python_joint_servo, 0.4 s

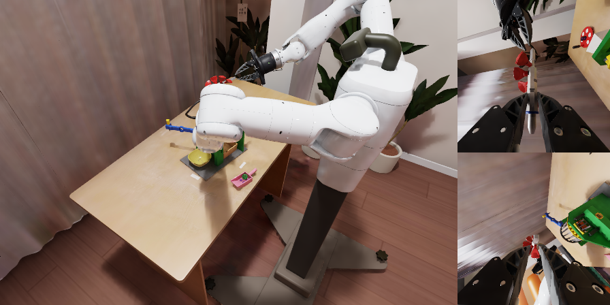R joints 53 -48 -86 -112 -139 30 22, 489 -112 329, 60 75 -28, -55 13 -83, 18. L joints -16 -53 58 -96 0 3 58, 531 24 315, 57 -81 14, 22 -1 -98, 18. Camera -54 745 856, 41 -59 -69, -82 -57 0
right.servo_j([0.931, -0.832, -1.501, -1.955, -2.428, 0.532, 0.385])
right.gripper.move(0.018)
left.servo_j([-0.273, -0.931, 1.019, -1.673, -0.007, 0.061, 1.007])
left.gripper.move(0.018)

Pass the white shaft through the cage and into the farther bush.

right.servo_j([0.981, -0.807, -1.547, -1.975, -2.447, 0.548, 0.371])
right.gripper.move(0.017)
left.gripper.move(0.000)
